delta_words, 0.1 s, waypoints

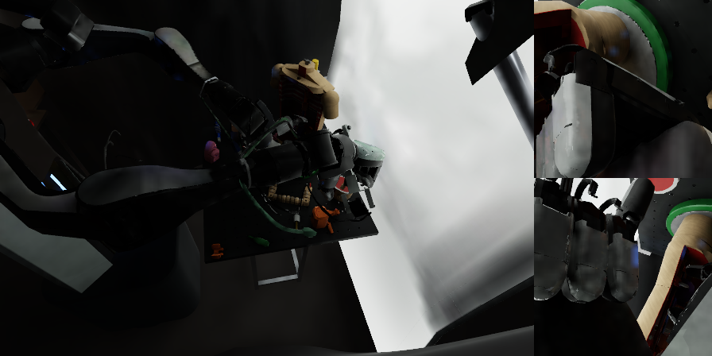R 167 510 405, -39 84 37, -78 -9 -62, 53, tips 49 118 76, 54 42 81, 28 80 14, 41 79 -2, 54 79 -14. L 86 499 593, 44 3 90, -2 100 -2, 54, tips 38 -115 76, 38 -35 79, 23 -73 15, 37 -72 0, 52 -72 -12. Camera 630, -1 76 65, 100 2 0

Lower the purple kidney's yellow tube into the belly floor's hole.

R right 0 tipaway 0 open 5t500499500i500502500 L left 7 near 7 tipaway 0 open 7i500500500
